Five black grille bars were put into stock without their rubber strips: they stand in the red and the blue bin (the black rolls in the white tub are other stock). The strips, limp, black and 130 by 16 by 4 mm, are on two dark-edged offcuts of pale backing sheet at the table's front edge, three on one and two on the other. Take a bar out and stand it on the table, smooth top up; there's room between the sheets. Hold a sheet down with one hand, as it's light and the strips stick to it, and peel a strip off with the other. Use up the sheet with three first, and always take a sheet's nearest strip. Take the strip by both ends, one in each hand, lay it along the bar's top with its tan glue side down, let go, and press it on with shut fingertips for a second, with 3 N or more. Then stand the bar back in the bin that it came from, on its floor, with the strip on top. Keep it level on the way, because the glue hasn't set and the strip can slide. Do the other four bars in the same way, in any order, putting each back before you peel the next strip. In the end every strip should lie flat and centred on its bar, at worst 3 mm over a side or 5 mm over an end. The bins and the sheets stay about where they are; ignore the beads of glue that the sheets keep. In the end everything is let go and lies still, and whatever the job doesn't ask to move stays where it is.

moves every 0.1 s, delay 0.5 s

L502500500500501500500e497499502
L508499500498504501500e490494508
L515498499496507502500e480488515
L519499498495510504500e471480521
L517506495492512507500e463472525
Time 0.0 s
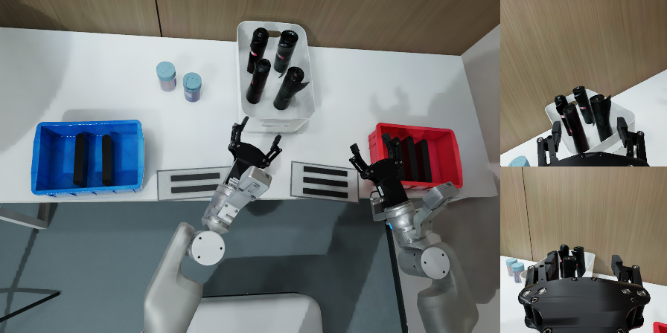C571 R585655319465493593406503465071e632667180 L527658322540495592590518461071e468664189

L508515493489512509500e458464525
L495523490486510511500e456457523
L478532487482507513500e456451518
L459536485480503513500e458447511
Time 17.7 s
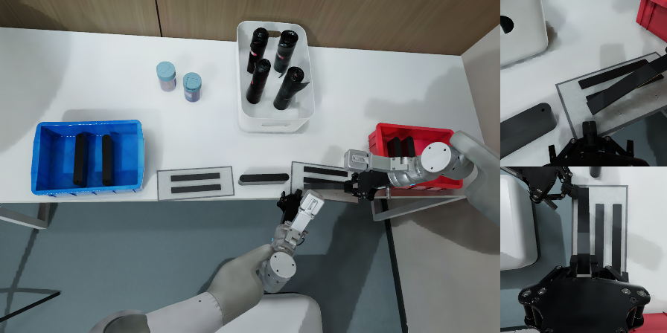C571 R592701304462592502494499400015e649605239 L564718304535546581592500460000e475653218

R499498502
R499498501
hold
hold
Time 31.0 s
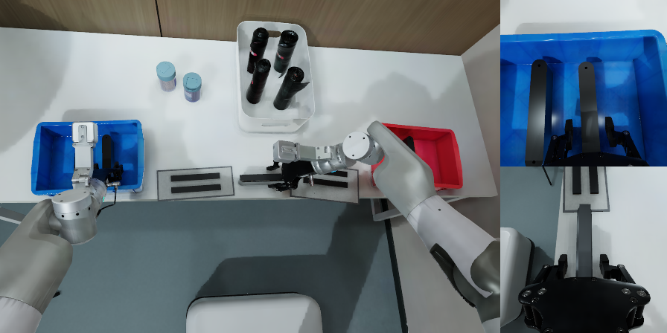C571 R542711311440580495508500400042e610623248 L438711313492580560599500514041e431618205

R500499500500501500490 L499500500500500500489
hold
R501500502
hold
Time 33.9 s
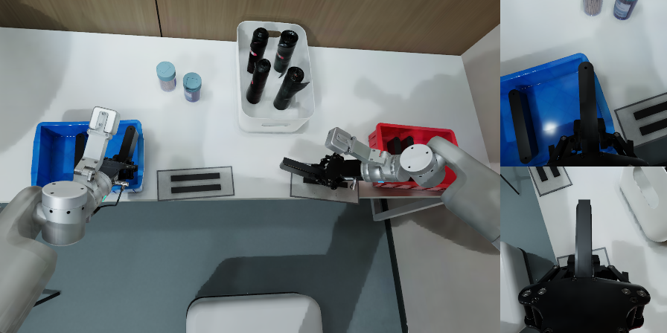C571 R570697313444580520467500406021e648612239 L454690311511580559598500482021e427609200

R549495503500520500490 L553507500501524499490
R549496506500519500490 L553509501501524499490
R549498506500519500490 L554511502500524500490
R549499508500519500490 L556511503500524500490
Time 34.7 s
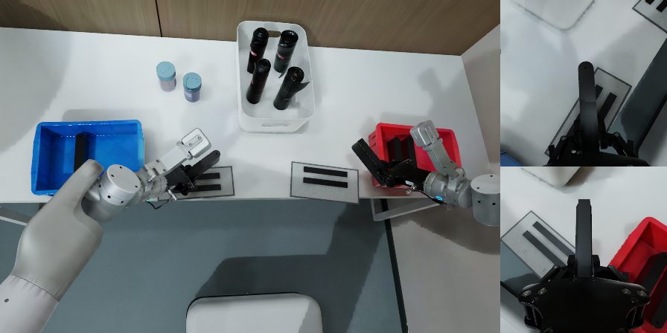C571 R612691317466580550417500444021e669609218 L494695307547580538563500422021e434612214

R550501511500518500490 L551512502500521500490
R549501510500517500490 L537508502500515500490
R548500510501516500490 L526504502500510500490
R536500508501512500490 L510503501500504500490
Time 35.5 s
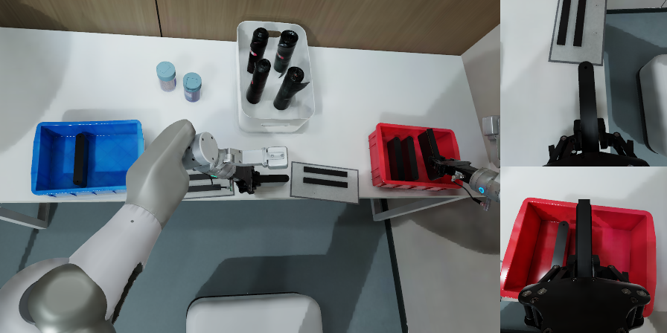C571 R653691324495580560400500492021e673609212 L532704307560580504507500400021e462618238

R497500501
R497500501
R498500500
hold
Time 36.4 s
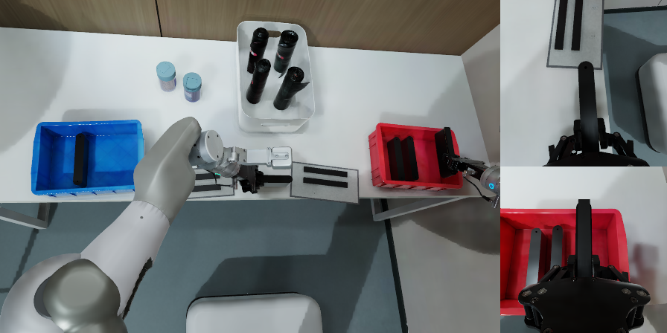C571 R661691325501580560400500502021e672610212 L534705307560580503505500400021e465619239

R501526498 L500517499
R501533498 L500515499
R500536498 L500512499
R500534498 L501510499
R501525498 L500506499
R501518498 L500502499
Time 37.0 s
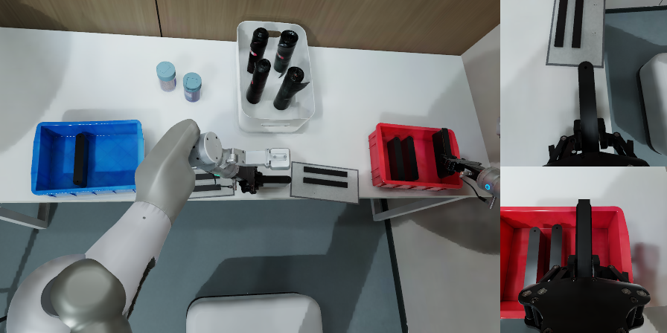C571 R661696326501579561400500502020e671612213 L534709307561579503505500400021e467621239

R500512500
R499511499
R500506499
R500503499
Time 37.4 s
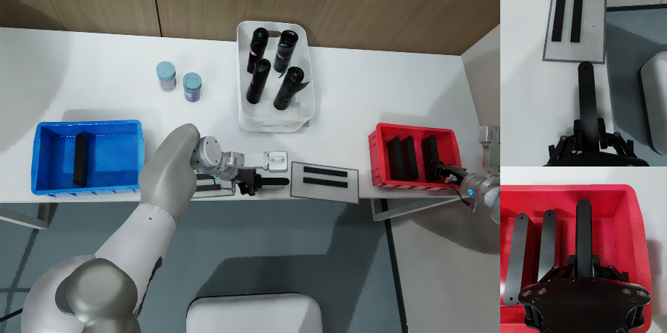C571 R661708325501580560400500502020e669616216 L534712307561579503505500400021e469623239

hold
hold
R500501500500499500517 L500500500500500500516
R500501500500499500517 L500500500500500500516
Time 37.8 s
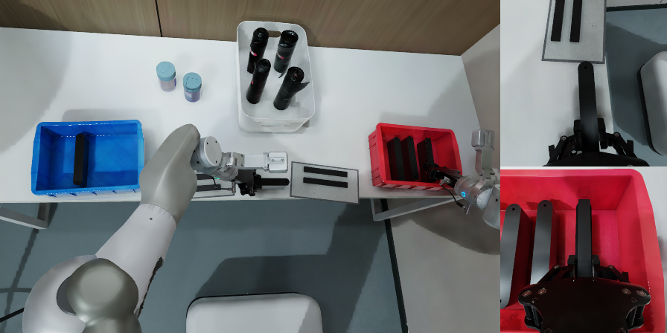C571 R661712325501580560400500502020e667617217 L534712307561579503505500400021e469623239

R501501499500500500512 L500500500500500500512
R500500500
hold
hold
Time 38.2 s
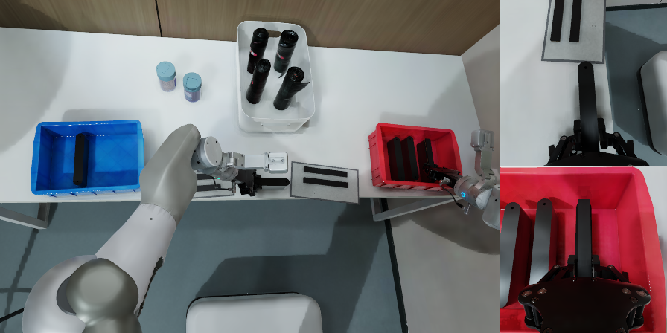C571 R661712325501580560400500502023e667618217 L534712307561580503505500400023e469623239

hold
R500492504 L500492500
R500485508 L500484500
R500471516 L503474502501497499500
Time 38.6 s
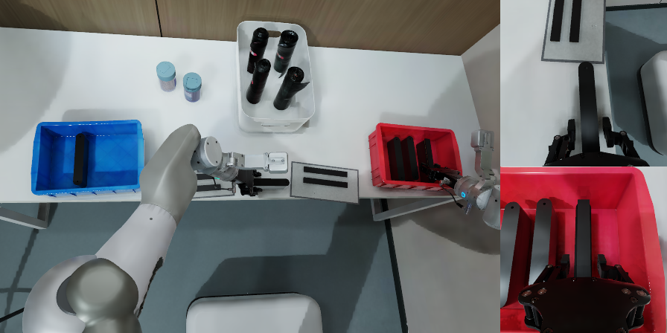C571 R662712325501580561400500502035e667617217 L534712307561580503505500400035e469623239

R500462519 L507469502502495498500
R496461518501497499500 L518478499504489494500
R490465513500493499500 L527490498505483491500
R478479501498485498500 L531501491504481490465
R470491492496479496500 L533503490504479490465
R465499486495477495500 L534504489504479490476
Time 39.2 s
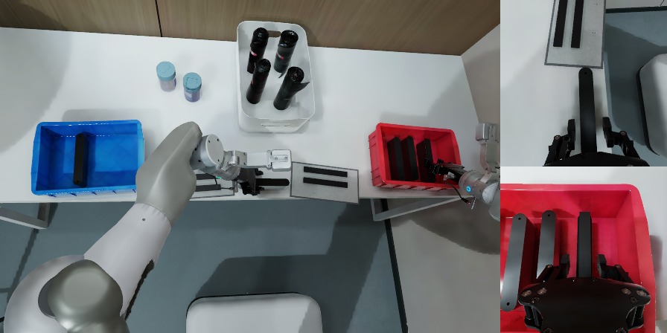C571 R661703329501580560400500501035e667615218 L536704307561579505508500400035e463621237

R464499487496477496500 L535504488504480490500
R461499486495477496500 L535504489504480489500
R463499486495477495500 L538504488504480489500
R461498487496476496500 L538505489504480489500
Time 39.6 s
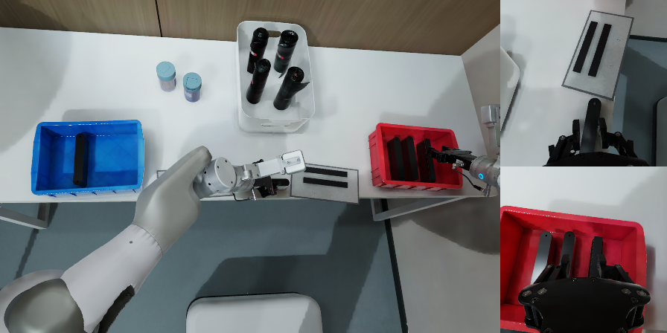C571 R653695330492583556402503481035e667611220 L547702307565569531537506407004e457625231

R462499486496476496500 L538505488503480488500
R463499487496476495500 L529513492502485491500
R462499487495476495500 L522520495501490494500
R462500487495476496500 L509523502500495498500
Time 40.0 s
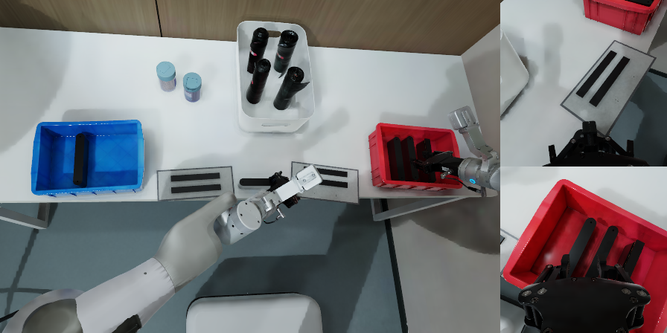C571 R638696324480587544415507449035e666608223 L559702305560557556565507424000e459637225

R463502488496476496500 L505523502
R465512489496477495500 L500513503
R464520490496477495500 L500505500
R466529491496478496500
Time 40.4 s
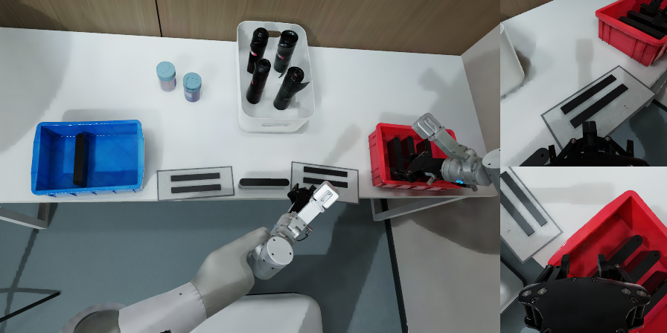C571 R624696319474591531435507424035e662605227 L570705303552547571580501440000e468648220

R468536491495479496500
R478529493496485496489
R486519496498490498489
R496508499499496499492
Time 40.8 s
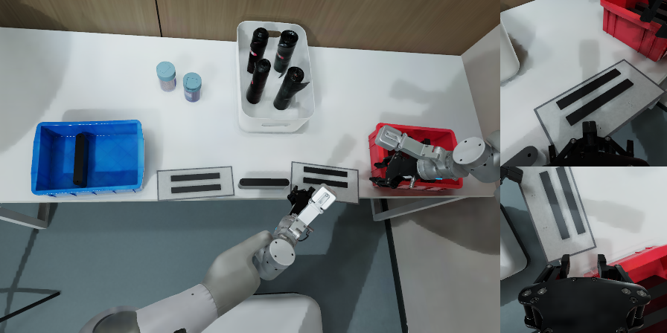C571 R609700314471595515465504406035e654604236 L571712304551547572581500442000e473651220

R499503499
hold
hold
hold
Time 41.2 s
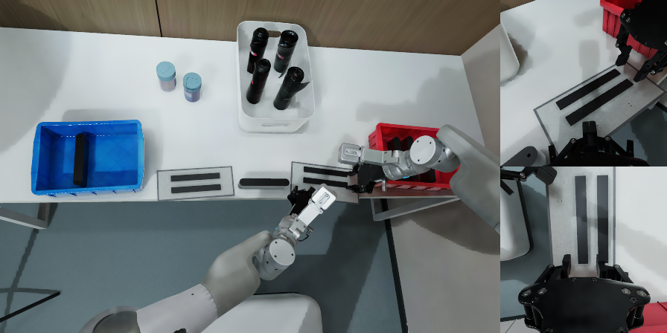C571 R597711311473596503491500400029e641608243 L571712304551547572581500442000e473651220

R501509499 L501506500
R501517499 L501513500
R500518498 L500515499
R499514499 L500513499
R499511500 L500509499
R499510500 L500508498
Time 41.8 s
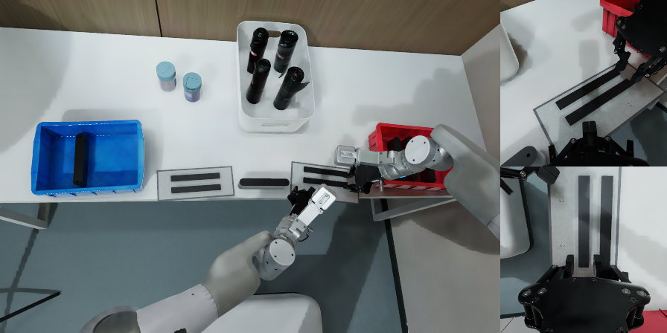C571 R597713311474597502493500400025e639610244 L571713304551547572581500442000e473652219

R500506500 L500504499
R500502500 L500503499
R500502499500500500487 L499503499
R500502499500500500487 L499503499
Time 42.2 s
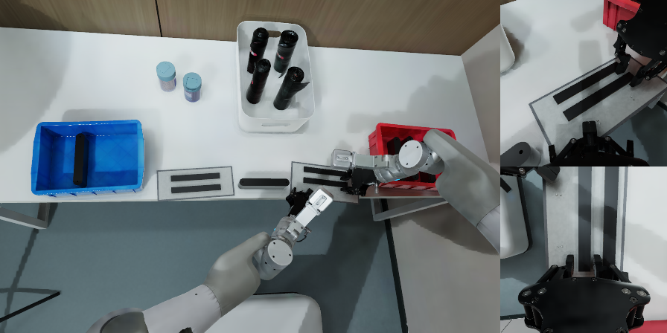C571 R597718310474597501493499400025e637613245 L571717304551547572581500442000e475652219

R500502499500500500491 L499503499
L499503499
L499503499
L499503499
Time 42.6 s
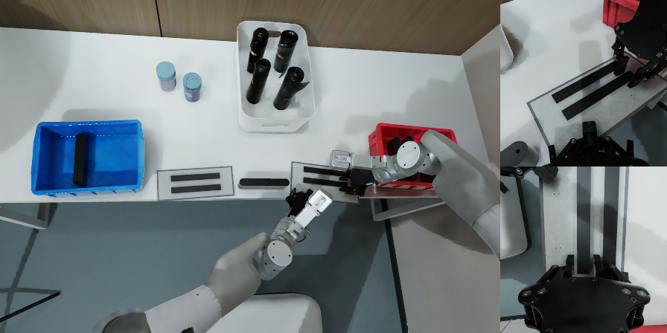C571 R597720311474597502493500400022e636614245 L572718304551546572582500442000e476653219

R500501499500500500506 L499503498
L499503498
L499503499
L499503499
L499503498
L499503498
L499503498
L499503498
R499495500 L499503499
R497489501 L499503498
R495482503 L499503498
R494479505500500502500 L499503499
R492476506501500503500 L499503499
R492473507501500504500 L499503499
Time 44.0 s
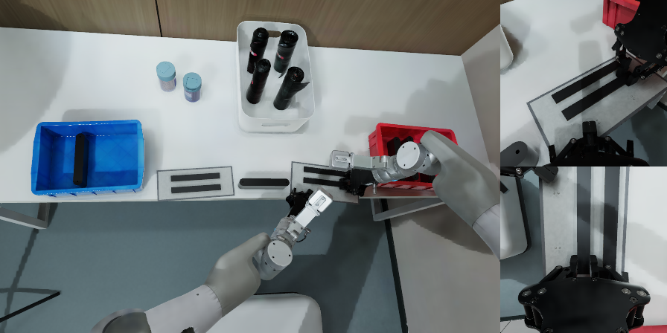C571 R597720311474597502493500400015e636614245 L572718304551546572581500442000e476653219

R493469506501500506500 L499502499
R495467506502501508500 L499502499
R497469503501500509500 L499502499
R498472501501500509500 L499502499
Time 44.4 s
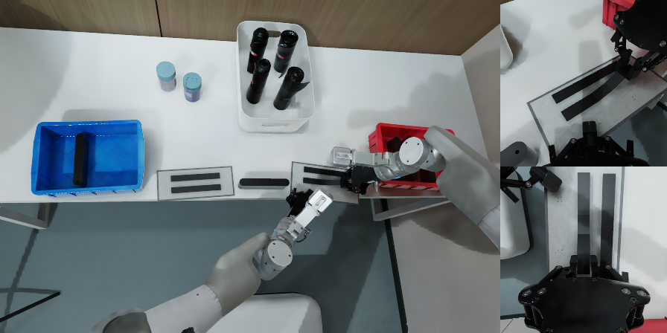C571 R595714311473596501493499400015e638611245 L572718304551546572581500442000e476653219

R500483501501500505500 L499502499
R500492501 L499502499
R499497501 L499502499
R499497502 L499502499
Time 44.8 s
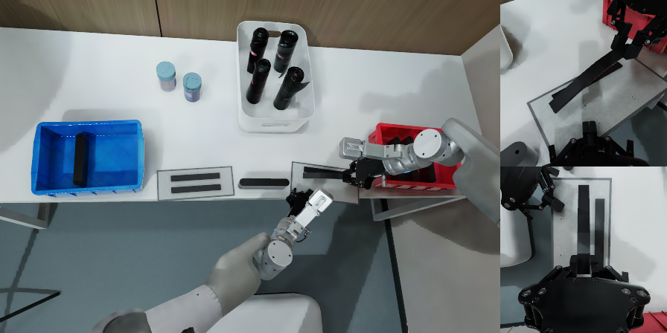C571 R592702312464593502493499400015e642607243 L572718304551546572581500442000e476653219

R499497502 L499502499
R499497502 L499502499
R499497501 L499502499
L499502499
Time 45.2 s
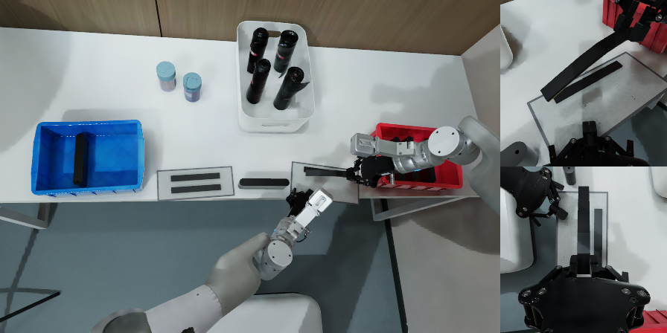C571 R592699312460592502493499400015e645605242 L572718304551546572581500442000e476653219

L499502499
L499502499
L499502499
L499502499
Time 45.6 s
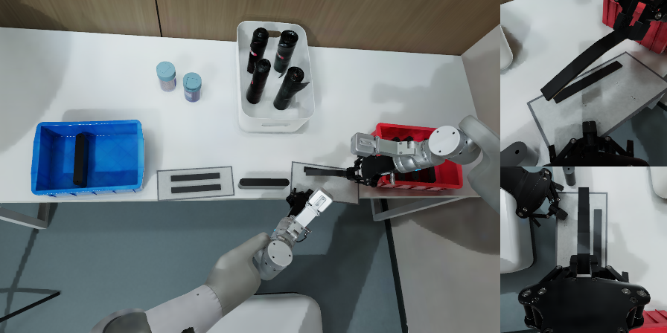C571 R592698312460592502493500400015e645605242 L572718304551546572581500442000e476653219

L499502499
R501499500 L499498501
R501497500500501501500 L498494503
R499495500500501504500 L493481500
R498494500500500506500 L487468496
R489497498500499505500 L477467498501507499500
R480500497500499503500 L468473501501514499500
R467502495500497501500 L453482508502518501532
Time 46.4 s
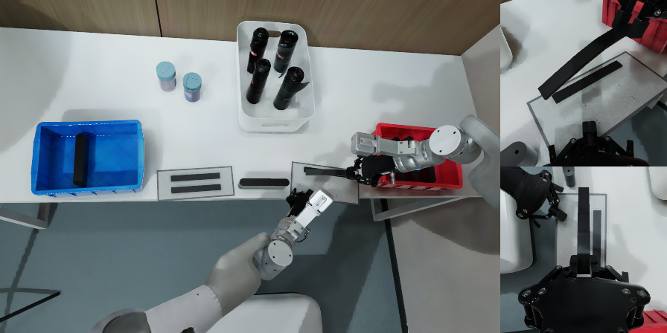C571 R592697312459591503493500400015e645605242 L572718304551548571581500442000e474652219

R460503493500496500500 L450486509501522501532
R457503493500496501500 L446487513501522502525
R458503493499496501500 L445486515502522502507
R458504493499496500500 L448487513502523502500
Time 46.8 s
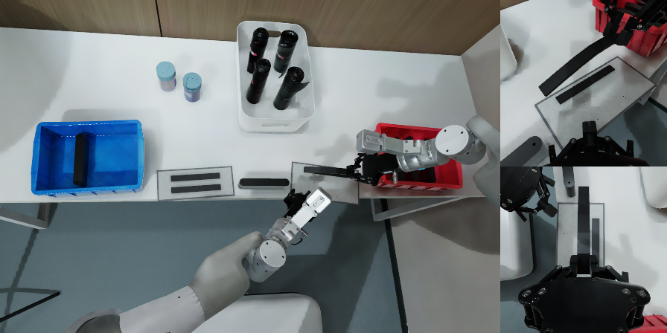C571 R590695312454589503493500400015e646605241 L567709301557548567576498435000e465648219

R458503494500497500500 L447488513502523502500
R459503494500497500500 L450487513502522501500
R460503494500497500500 L453488513502522501500
R470503496 L467490511502516501500
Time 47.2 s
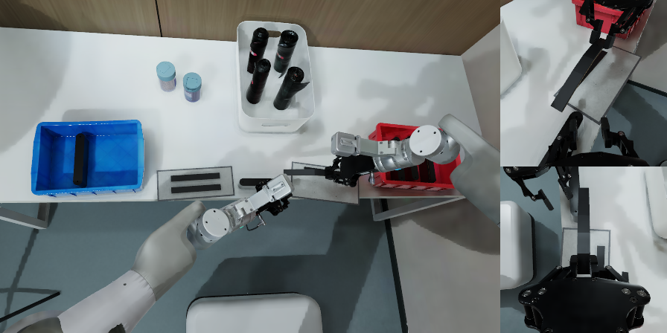C571 R572696310453588501498500400015e639606245 L546704302578548540546498411031e452635221

R480503497500498500500 L480491511502509501500
R491502499 L493494507501505500500
R496502498 L499495507
R500502499 L503495504
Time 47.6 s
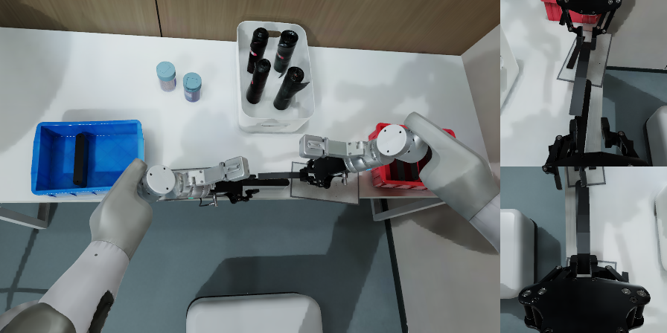C571 R558697309453588499502500400015e631607248 L527702303586549514517498401031e454630227

R500502499 L502495503
R500502499 L501495503
R500502499 L501496503
L501497502
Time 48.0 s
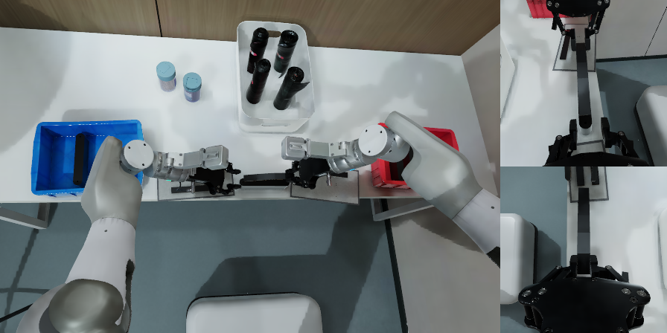C571 R551697308453588498504500400015e626608249 L520701306586550502504499400031e465630234

L500498501
hold
hold
hold
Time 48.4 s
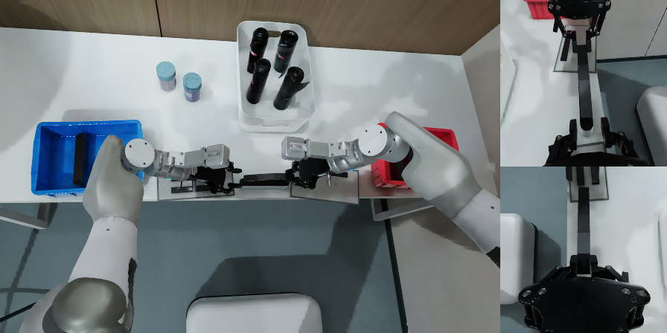C571 R551697308453588498504500400015e626608249 L520700306586550503504499400031e465630234

hold
L508502500
L515504500
L518505499
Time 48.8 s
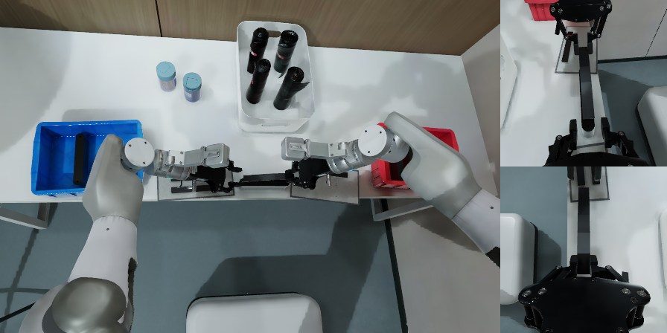C571 R551697308453588498504500400015e626608249 L520699306587550503504500400031e465630234

L516505498
L510504498499500500480
L504504497499500500480
L501503497499500501486
L500503498
L499502499
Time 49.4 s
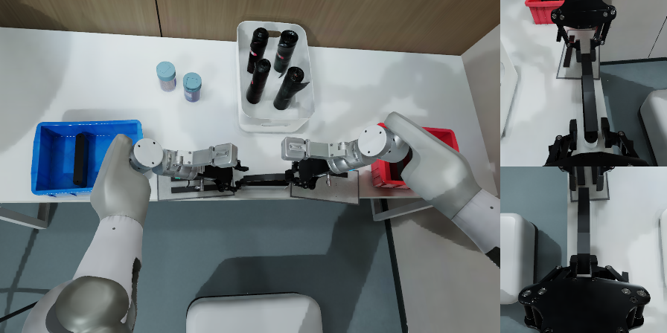C571 R551697308453588498504500400015e626608249 L525700307587549504504501400031e466630235

L499502499
L500501499500500500507
hold
hold
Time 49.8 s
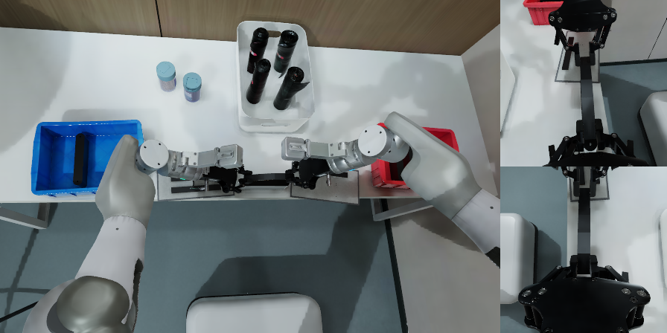C571 R551697308453588498504500400015e626609249 L527700307587549504504500400015e466630235

hold
hold
R500508500500500498500 L499505500500500504500
R500516500500500496500 L499510500500500509500
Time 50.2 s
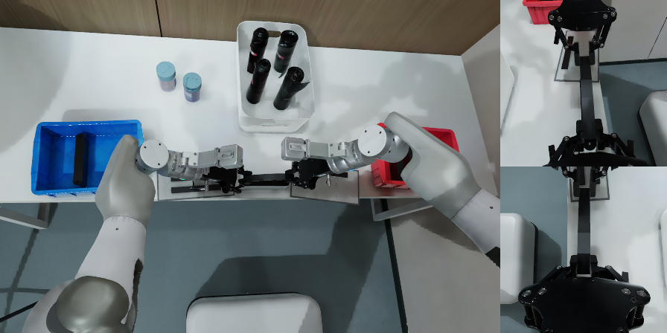C571 R551697308453588498504500400015e625609249 L527700307587550503504500400015e466630234

R500523500500501495500 L499510501499500512500
R500525501500501494500 L499509501499501512500
R500521501500500495500 L500507501500501508500
R500515500 L501506501500500504500
R501510500 L501506501
R501508500 L502506501
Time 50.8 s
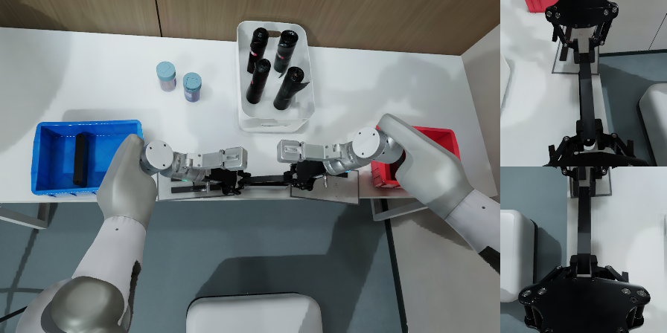C571 R551701308456590498504500400015e623610250 L526704306582557503505500400015e465629234

R500505500 L501504501
R500502500
R500501500500500500514 L501500501500500500514
R500500500500500500513 L501500500500500500512
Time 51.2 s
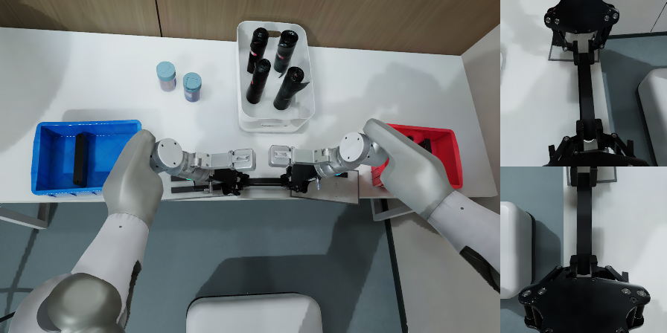C571 R551709308460592498504500400015e618613250 L526707306576565503504500400015e464627235

R500500500500500500509 L501499500501500500508
hold
hold
hold
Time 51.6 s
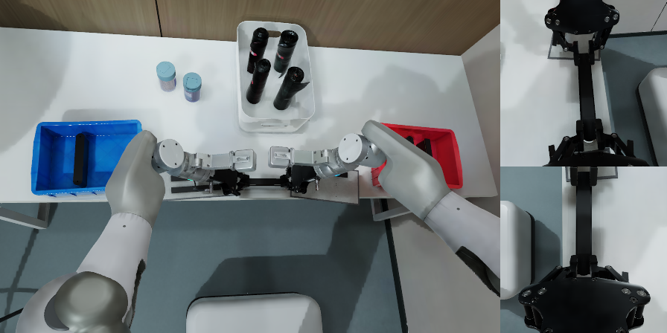C571 R551710308460592498504500400016e617614250 L526709307576565503504499400016e466628236

hold
hold
hold
hold
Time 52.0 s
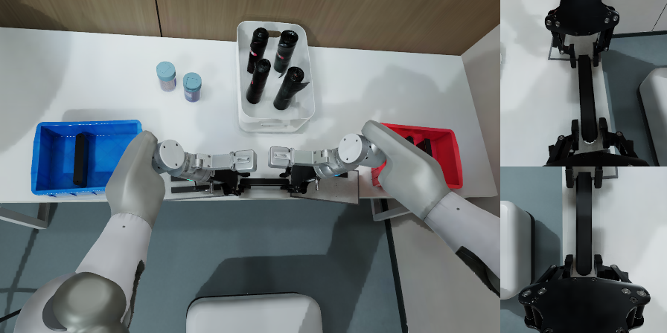C571 R551710308460592498504500400027e618614250 L526709307576565503504500400026e465627235

hold
R503492500 L500493500
R505483500 L501487500
R516474503501504500500 L507488502500500503500
R524470503501507501500 L514493502500500506500
R539477505502515502500 L522496501500501508473
R549486505503522503500 L524499501499501509473
R557493502503525503500 L527500501499501508484
R556493502503525504500 L527500501500501508500
